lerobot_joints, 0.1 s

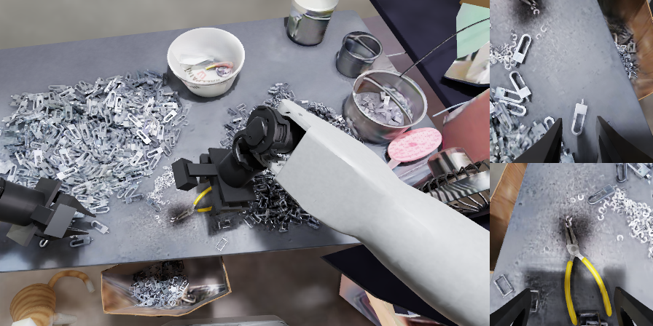R joints -29 -35 52 98 10 -26 73, 463 -7 65, -17 52 -84, 96 27 -3, 68. L joints 7 54 -31 -108 -12 6 73, 416 222 62, -8 -47 -88, -94 32 -9, 28. Camera 302 -55 559, 42 -4 -91, -3 -100 3
{"right_j1.pos": -28.5, "right_j2.pos": -35.1, "right_j3.pos": 52.2, "right_j4.pos": 98.0, "right_j5.pos": 9.9, "right_j6.pos": -26.0, "right_j7.pos": 73.1, "right_grip.pos": 76, "left_j1.pos": 7.5, "left_j2.pos": 54.4, "left_j3.pos": -30.8, "left_j4.pos": -107.8, "left_j5.pos": -11.5, "left_j6.pos": 5.9, "left_j7.pos": 73.4, "left_grip.pos": 32}

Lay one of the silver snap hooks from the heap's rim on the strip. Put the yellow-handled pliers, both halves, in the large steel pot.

{"right_j1.pos": -32.2, "right_j2.pos": -33.0, "right_j3.pos": 55.5, "right_j4.pos": 95.5, "right_j5.pos": 12.0, "right_j6.pos": -22.7, "right_j7.pos": 75.8, "right_grip.pos": 72, "left_j1.pos": 9.9, "left_j2.pos": 54.1, "left_j3.pos": -33.0, "left_j4.pos": -107.4, "left_j5.pos": -14.0, "left_j6.pos": 2.4, "left_j7.pos": 75.2, "left_grip.pos": 29}
